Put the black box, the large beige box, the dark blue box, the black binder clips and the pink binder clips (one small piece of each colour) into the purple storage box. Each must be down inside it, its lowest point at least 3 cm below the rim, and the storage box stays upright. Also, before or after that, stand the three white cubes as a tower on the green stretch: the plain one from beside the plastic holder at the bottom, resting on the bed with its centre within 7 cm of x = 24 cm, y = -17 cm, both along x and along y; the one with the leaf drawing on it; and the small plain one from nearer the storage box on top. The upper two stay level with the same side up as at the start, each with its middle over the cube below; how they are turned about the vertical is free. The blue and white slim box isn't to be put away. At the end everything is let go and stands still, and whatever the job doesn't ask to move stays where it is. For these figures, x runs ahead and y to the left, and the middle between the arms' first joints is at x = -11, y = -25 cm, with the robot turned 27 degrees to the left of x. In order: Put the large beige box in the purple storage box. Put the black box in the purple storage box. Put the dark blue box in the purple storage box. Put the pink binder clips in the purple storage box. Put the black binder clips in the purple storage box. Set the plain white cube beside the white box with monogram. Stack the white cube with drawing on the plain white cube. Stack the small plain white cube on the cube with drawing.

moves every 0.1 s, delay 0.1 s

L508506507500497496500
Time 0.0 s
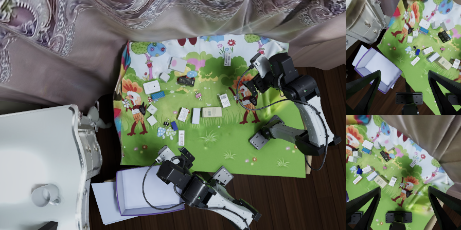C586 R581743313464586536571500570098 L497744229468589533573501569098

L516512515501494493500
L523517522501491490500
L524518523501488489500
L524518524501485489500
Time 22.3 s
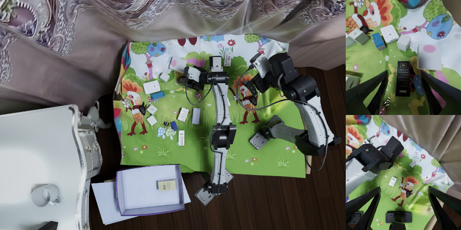C586 R581743313464586536571500570098 L516804323428568514520501598067

L502505497498501505500
L502502497498500505500
L502499497498500505500
L502498497498500505500
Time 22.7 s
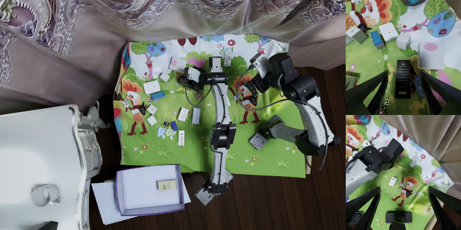C586 R581743313464586536571500570098 L516806323428568514520502598067

L502498498499500505500
L502498499499500505500
L502499498499500504500
L501500498
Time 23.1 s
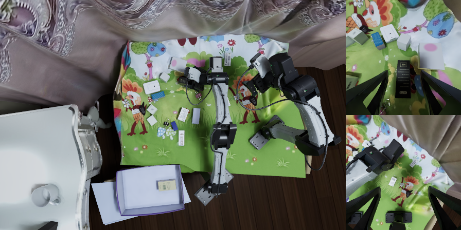C586 R581743313464586536571500570098 L517805322427567513520503598067

L500502498
L500501498
L500501499
hold
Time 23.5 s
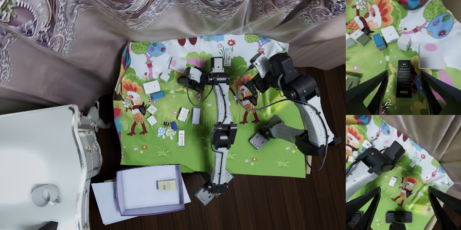C586 R581743313465586536571500570098 L517805322425565513520504598067

hold
hold
L500509500500502499500
L499518500
L499520498
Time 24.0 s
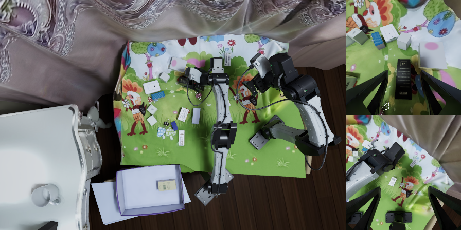C586 R581743313465586536571500570098 L517809322425565513520504598067

L499514500
L499511501
L499511501
L499509501
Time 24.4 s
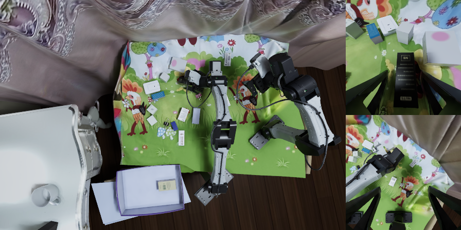C586 R581743313465586536571500570098 L517815321425565513521504598067

L499509501
L499507500499502499495
L499505501499502499495
L499504499498502499490
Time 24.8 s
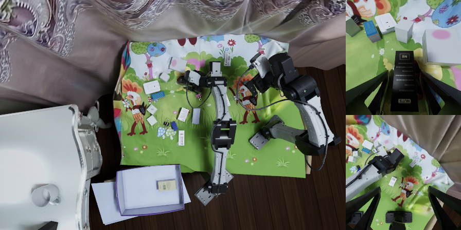C586 R581743313465586536571500570098 L517818321425565514521503598064

L499500501499501499490
L499500501499501499490
L499499501500501499490
L499499501500501499490
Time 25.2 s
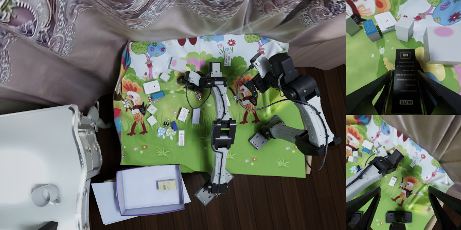C586 R581743313465586536571500570098 L517818321425565514522504598050

L500499501500501499490
L500499501500501499490
L500499501500500499490
L500499500501500499490
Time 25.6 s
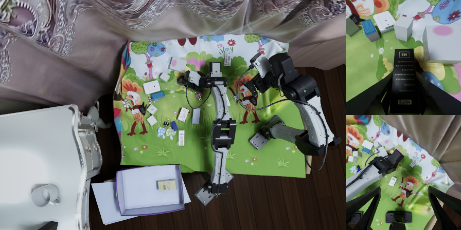C586 R581743313465586536571500570098 L517818321426565515523504597035

L500498501501500500490
L500499500500500500490
L500499500500500500495
L500499500500500500495
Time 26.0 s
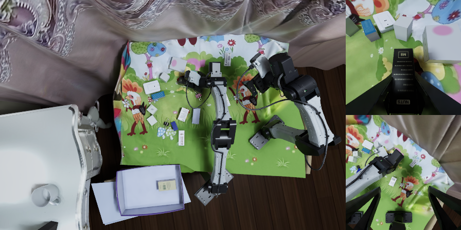C586 R581743313465586536571500570098 L517818321426565515523504597032

L501491500500500500495
L500484500500500500505
L500471501
L500459504
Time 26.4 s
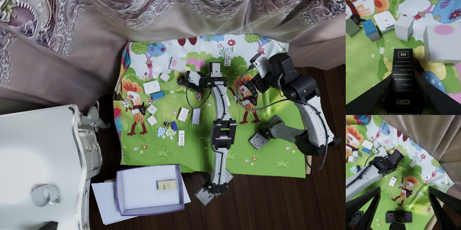C586 R581743313465586536571500570098 L517818320426566513523507597032

L500450508506500500500
L499445511508500501500
L498455509507499501500
L498467508507499501500
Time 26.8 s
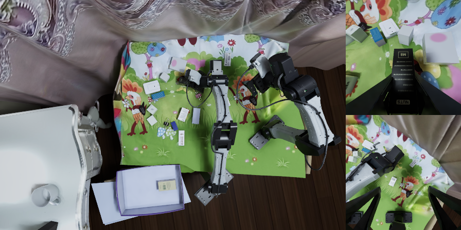C586 R581743313465586536571500570098 L517810320426567512523508597032

L499478506505499501500
L499482504504500501500
L499482505505500501500
L499483505505499501500
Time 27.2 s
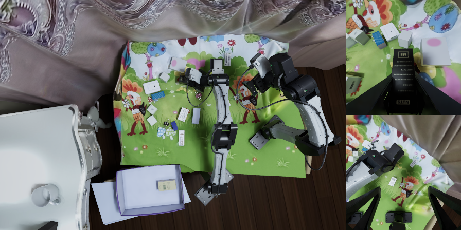C586 R581743313465586536571500570098 L517807321427567512523508597032

L499484504504499501500
L499487504503499501500
L499492502
L498496500
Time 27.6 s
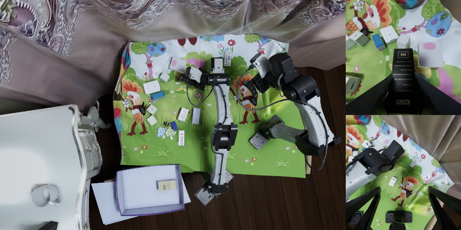C586 R581743313465586536571500570098 L517804322427566515523505597032

L498499499
hold
L494497488499500499500
L488496478498500498500
L484495467496501496500
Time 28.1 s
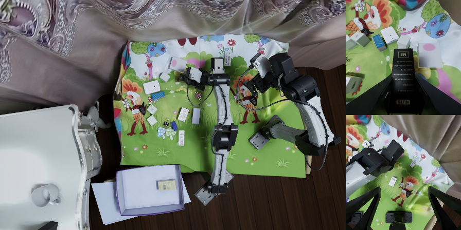C586 R581743313465586536571500570098 L517803321426566515523503597032

L479499462494501494500
L478505460493502492500
L480509460492503492500
L483511460492504491500
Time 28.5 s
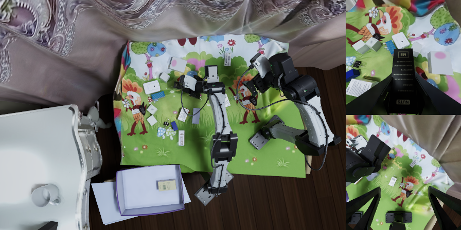C586 R581743313465586536571500570098 L510797309428568514521502598032

L485511460492505491500
L485510461493505491500
L485509461493505492500
L485510461494506492500
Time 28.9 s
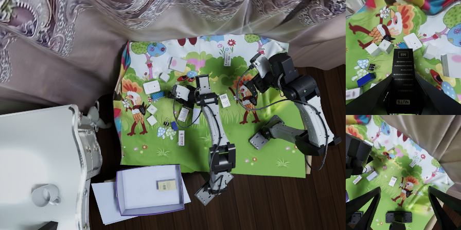C586 R581743313465586536571500570098 L503795297432573512522504597032

L485511461494506492500
L485511461494506492500
L485511462495507492500
L486511462495507492500
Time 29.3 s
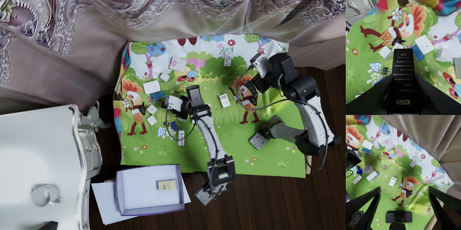C586 R581743313465586536571500570098 L496792284436576513523504597032

L487511461495507492500
L487511463496507493500
L488512463496508493500
L488512463496508493500
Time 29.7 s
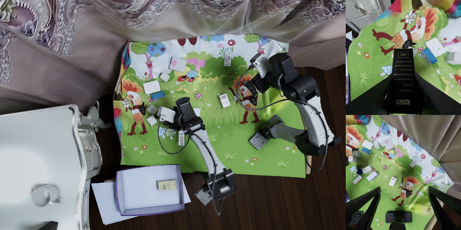C586 R581743313465586536571500570098 L489789272439578514525502597032

L488513464496509493500
L488512465497509494500
L489513465498509494500
L489513466498509494500
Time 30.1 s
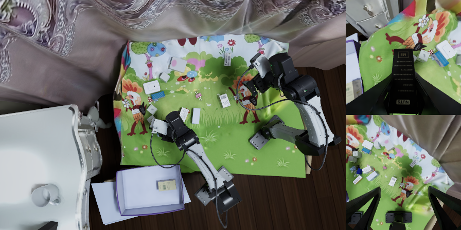C586 R581743313465586536571500570098 L482787259440579515527501596032

L489513467498509494500
L489514468498510495500
L489515468499510495500
L489515468499511496500
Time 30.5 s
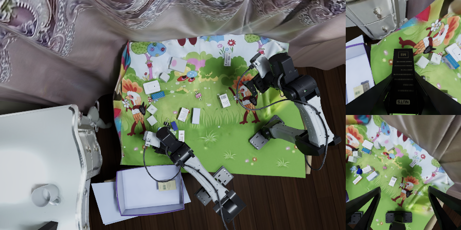C586 R581743313465586536571500570098 L475785246441579517528500596032

L490516469500511496500
L490517470500511496500
L490518471500511497500
L490519472501511497500
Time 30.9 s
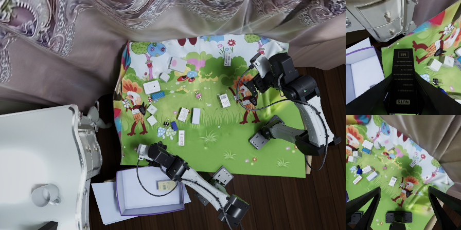C586 R581743313465586536571500570098 L468784232440578519530499595032

L490520472501511498500
L490521473501511498500
L490522474502511499500
L490524474502511499500
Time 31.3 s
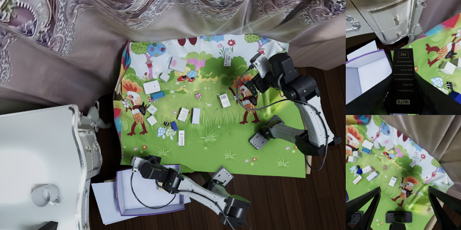C586 R581743313465586536571500570098 L461785220438575521531499595032

L491527475502512499500
L491532476502512499500
L491538477502511498500
L493545479502511497500
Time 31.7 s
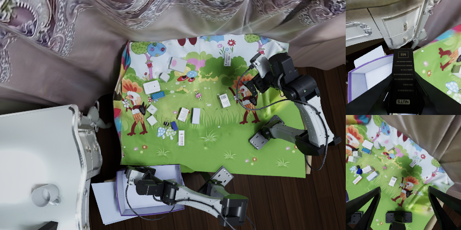C586 R581743313465586536571500570098 L454786207433570523533500594032

L494547480502510497500
L496551483502510498500
L497553485502510498500
L500558488502509497500
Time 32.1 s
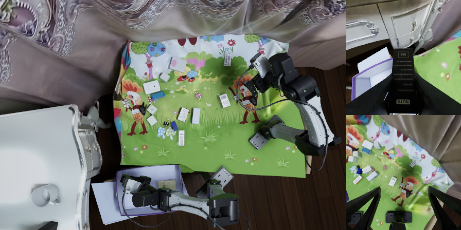C586 R581743313465586536571500570098 L448794197429567524535503594032

L502560490503509496500
L505562495503508495500
L508564497503508495500
L512564502503508495500
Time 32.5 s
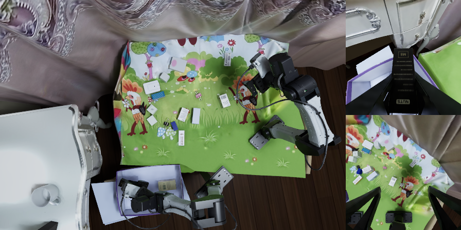C586 R581743313465586536571500570098 L444806190427564525536505593032

L515566503503507494500
L519566506504506493500
L522565507504506493500
L522551508504506493500
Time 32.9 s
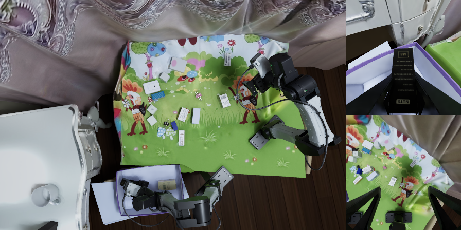C586 R581743313465586536571500570098 L443820189427563526538506592032

L522547508504506493500
L520542508504505495500
L521541508504505494500
L523542509504505492500
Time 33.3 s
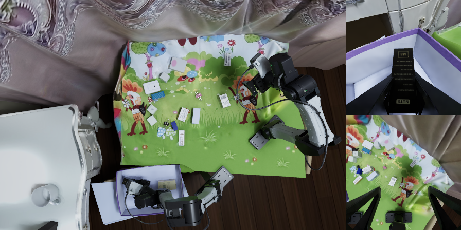C586 R581743313465586536571500570098 L444829189427563526538505592032

L520537509504505494500
L518534508504505494500
L518532508503505494500
L517529508503505495500
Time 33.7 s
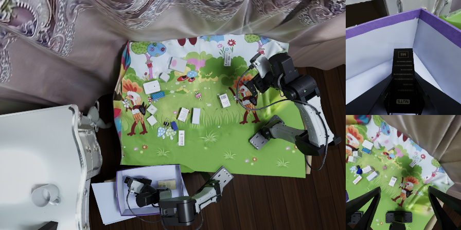C586 R581743313465586536571500570098 L446835189428564527538504592032

L515525508503505496500
L516523508503505495500
L515520508503505495500
L515518508503505496534
